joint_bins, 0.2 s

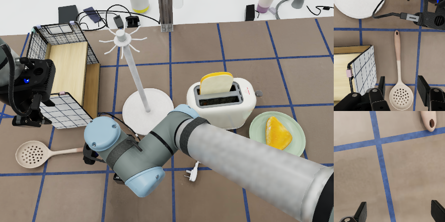R joints 135 -64 102 -128 -92 324, 330 144 62, 0 0 -100, 99 -16 0, 87. L joints -83 -77 -107 -84 90 96, 414 309 309, 0 0 -100, -100 -2 0, 48. Camera 173 -21 803, 42 4 -90, -2 -100 -6

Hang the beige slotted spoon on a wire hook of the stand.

126 124 133 127 128 126 254 129 129 121 134 128 129 140
